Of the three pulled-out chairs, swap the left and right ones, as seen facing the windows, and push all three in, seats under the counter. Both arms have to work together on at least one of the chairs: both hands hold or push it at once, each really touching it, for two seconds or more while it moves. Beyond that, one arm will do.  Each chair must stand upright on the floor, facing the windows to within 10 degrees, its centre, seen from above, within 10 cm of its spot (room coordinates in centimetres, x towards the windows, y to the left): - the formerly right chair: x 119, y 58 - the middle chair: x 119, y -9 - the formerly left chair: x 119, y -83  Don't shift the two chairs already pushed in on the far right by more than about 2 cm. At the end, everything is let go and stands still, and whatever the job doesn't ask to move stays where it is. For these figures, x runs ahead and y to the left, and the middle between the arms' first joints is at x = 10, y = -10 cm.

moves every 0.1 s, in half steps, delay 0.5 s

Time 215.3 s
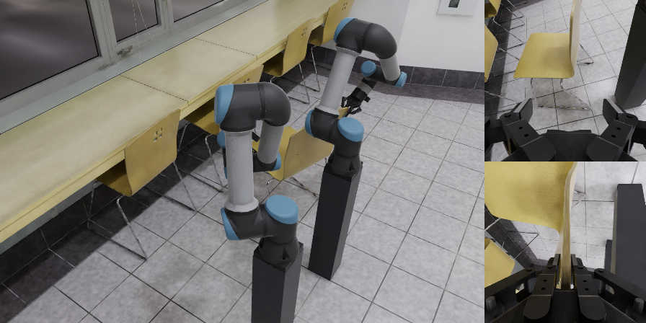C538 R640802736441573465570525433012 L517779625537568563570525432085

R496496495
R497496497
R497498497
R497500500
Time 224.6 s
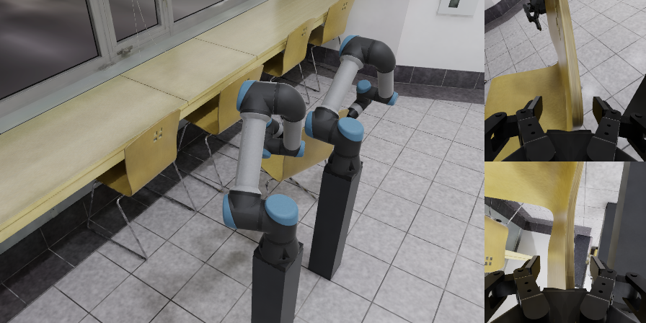C538 R634830737433541439573522435061 L568803681556568547543525413062

R496508498
R496508498
R496508498497498503500
R496508498
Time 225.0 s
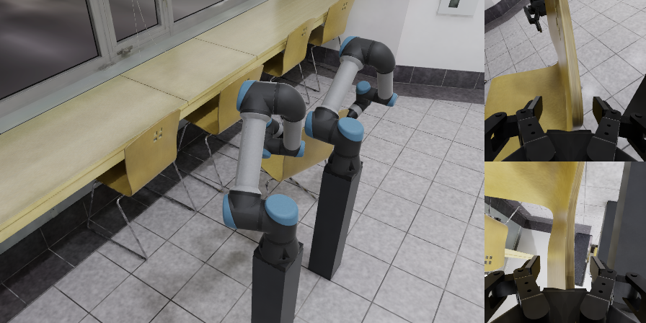C538 R633831737432540438573522435061 L568803681556568547543525413062

R496506498
R497506497
R496506495
R497506497498498501500
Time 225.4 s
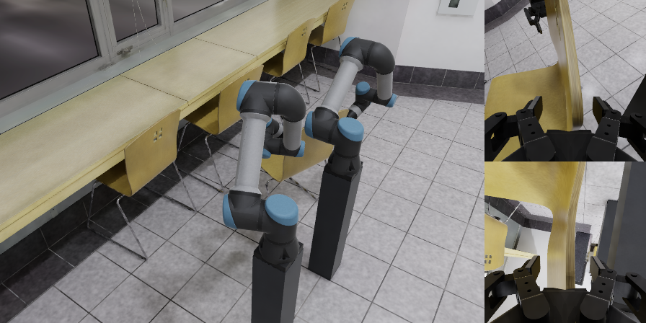C538 R633832737432539437573522435061 L568803681556568547543525413062

R497504497
R497504497
hold
hold
